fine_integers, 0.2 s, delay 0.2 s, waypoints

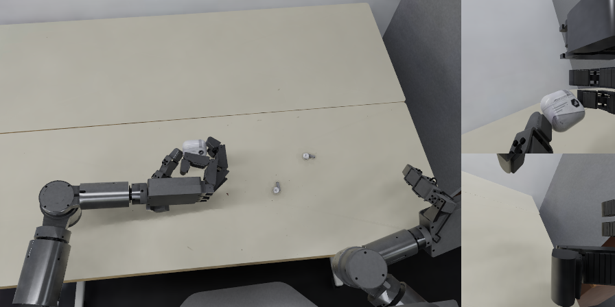R 358 -436 122, 94 -2 -35, 14 94 31, 124, tips -61 -28 152, -103 -169 146, -79 -190 142, -6 -90 64. L 487 76 135, 99 -7 -10, -4 -98 22, 44, tips -56 84 127, -69 145 128, -37 150 126, -11 105 32. Camera 58 47 887, 48 -6 -88, -12 -99 0
35799,-43617,12167,3483,19025,2103,12400,-6061,-2834,15190,-10267,-16937,14592,-7865,-19025,14209,-570,-9006,6376,48693,7567,13528,21873,1664,19727,4368,-5635,8380,12707,-6864,14456,12760,-3725,14958,12607,-1112,10487,3248

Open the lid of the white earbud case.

35823,-43650,12181,3479,19025,2095,12400,-6048,-2833,15187,-10282,-16958,14587,-7865,-19025,14208,-571,-9004,6370,49523,6198,14728,19692,1638,21611,4228,-5660,8379,12720,-6864,14455,12759,-3734,14979,12614,-1116,10488,3234
